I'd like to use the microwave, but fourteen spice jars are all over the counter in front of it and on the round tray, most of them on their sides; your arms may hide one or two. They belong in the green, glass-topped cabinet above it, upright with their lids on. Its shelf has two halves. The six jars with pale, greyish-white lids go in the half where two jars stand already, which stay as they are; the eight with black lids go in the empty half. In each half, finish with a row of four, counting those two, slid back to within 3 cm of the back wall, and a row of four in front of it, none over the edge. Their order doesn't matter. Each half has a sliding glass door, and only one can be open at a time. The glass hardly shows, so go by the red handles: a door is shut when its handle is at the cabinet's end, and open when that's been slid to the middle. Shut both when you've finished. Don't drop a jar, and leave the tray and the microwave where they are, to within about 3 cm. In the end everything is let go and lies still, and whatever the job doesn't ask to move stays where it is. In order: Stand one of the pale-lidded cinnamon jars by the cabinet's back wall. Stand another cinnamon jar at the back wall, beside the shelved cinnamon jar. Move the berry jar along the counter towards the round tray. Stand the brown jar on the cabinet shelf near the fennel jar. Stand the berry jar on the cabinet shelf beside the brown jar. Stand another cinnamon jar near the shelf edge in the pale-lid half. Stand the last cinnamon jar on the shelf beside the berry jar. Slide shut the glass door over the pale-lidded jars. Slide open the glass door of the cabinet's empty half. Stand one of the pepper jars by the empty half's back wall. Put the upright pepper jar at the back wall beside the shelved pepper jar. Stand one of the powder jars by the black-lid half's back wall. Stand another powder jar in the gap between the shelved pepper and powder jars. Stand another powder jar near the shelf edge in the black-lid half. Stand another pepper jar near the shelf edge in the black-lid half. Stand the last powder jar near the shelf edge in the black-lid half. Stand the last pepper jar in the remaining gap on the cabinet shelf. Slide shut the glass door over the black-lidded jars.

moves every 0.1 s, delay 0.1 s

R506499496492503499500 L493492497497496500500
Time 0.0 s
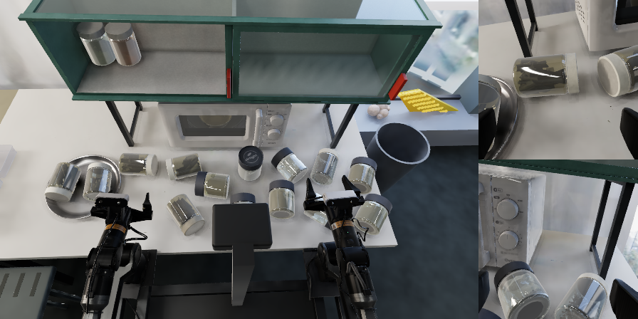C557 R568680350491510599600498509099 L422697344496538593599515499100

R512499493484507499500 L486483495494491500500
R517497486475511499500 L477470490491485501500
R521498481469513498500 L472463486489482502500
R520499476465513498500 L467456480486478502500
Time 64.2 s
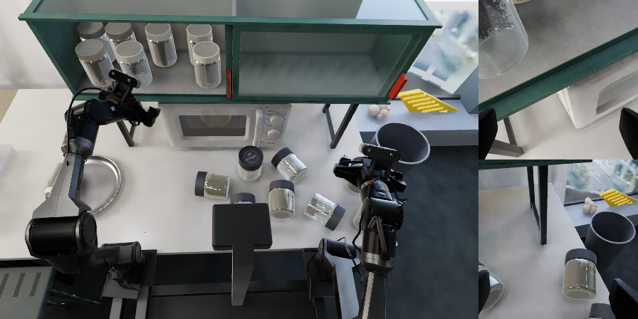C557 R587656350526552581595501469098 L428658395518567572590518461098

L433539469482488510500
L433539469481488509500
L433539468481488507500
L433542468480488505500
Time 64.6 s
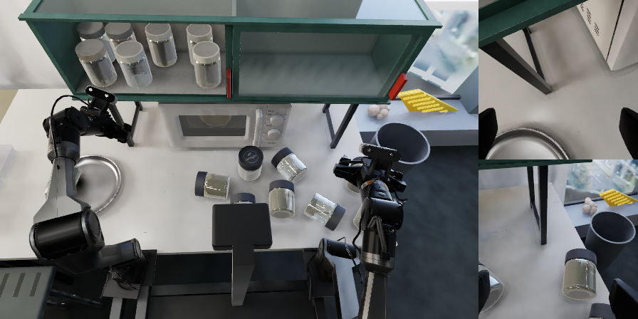C557 R587656350526552581595501469098 L405670385501581559593521470098

L434545468480487503500
L435545467480487502500
L435543466481487500500
L435542465482487499500
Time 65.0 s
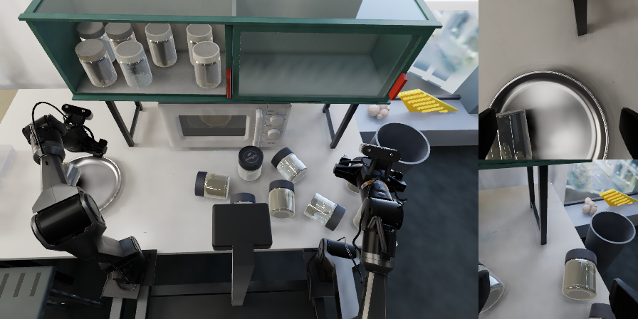C557 R587656350526552581595501469098 L383684375491591540597518481098

L437540465484488499500
L437536466486488499500
L445530470489490499500
L452525474492491499500
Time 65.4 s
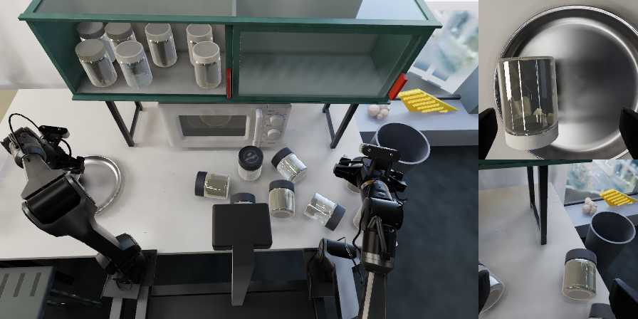C557 R587656350526552581595501469098 L363698363489597522599513492098

L470514484495495500500
L484505492
L493499498
L496497500
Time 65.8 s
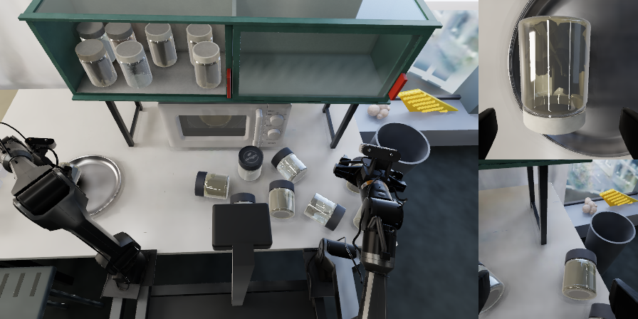C557 R586656350526552581595501469098 L357702359489598517599512496098

L496497500
L496498500
L497498499
hold
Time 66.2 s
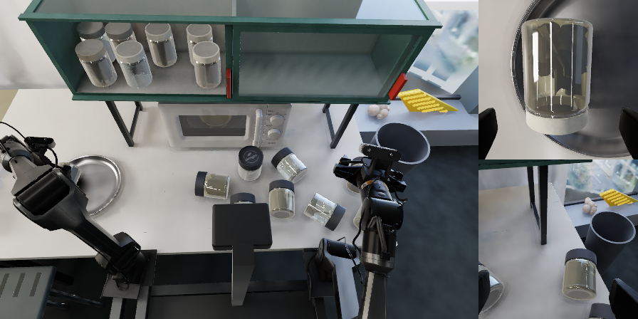C557 R586656350526552581595501469098 L356701359488598517599513496098

hold
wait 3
L498514503501500500500
L497528506
L496539508502500500500
